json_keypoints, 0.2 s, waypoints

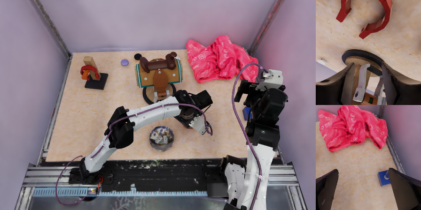R 266 -374 296, 95 -20 -25, -20 -98 0, 89. L 277 -117 98, 29 -13 -95, -69 66 -30, 44. Camera -161 -26 951, 49 2 -87, 0 -100 -3
{"right": {"points": [152.1, -349.8, 325.6, 277.0, -320.3, 295.8, 254.8, -426.8, 295.8]}, "left": {"points": [242.0, -101.9, 212.2, 254.6, -96.2, 88.8, 298.7, -138.3, 107.9]}}

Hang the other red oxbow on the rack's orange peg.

{"right": {"points": [152.1, -349.9, 325.6, 277.1, -320.2, 295.8, 254.6, -427.4, 295.8]}, "left": {"points": [236.9, -122.3, 194.2, 243.3, -96.3, 72.8, 269.3, -154.8, 78.7]}}
